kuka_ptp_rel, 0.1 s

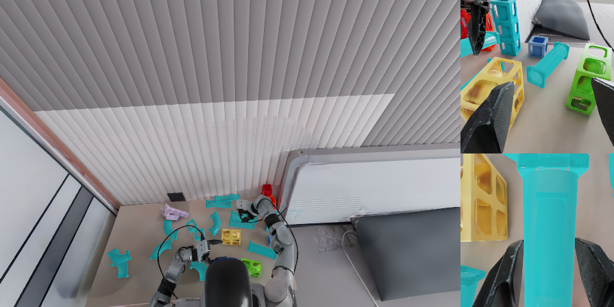R joints -73 -34 53 50 20 21 73, 367 -84 89, 3 55 -84, 98 -19 -10, 39. L joints -9 47 -15 -21 -34 12 -57, 216 26 129, 12 -97 -19, -99 -12 2, 59. Camera -47 -11 1051, 66 -4 -75, -10 -99 -3

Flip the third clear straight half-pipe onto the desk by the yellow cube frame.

R: PTP_REL {A1 0.46, A2 -0.57, A3 -0.94, A4 -0.36, A5 1.12, A6 -0.90, A7 1.17}
R: GRIP(0.0)
L: PTP_REL {A1 0.63, A2 -0.10, A3 0.93, A4 0.14, A5 -0.96, A6 -0.46, A7 -0.08}
L: GRIP(60.4)
